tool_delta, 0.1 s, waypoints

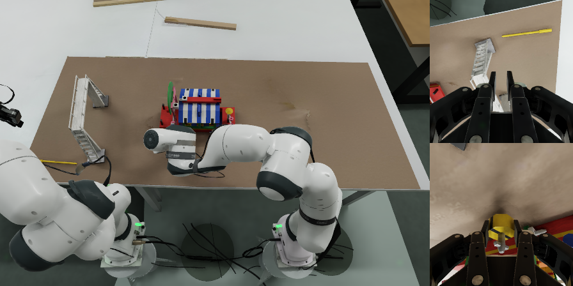R -111 1088 566, 28 86 43, -83 0 55, 38. L -637 730 445, 5 100 7, -98 3 20, 17. Camera 1126, 2 89 46, 100 -2 0

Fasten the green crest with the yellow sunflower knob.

R478485456505513509462 L482446512503491517499
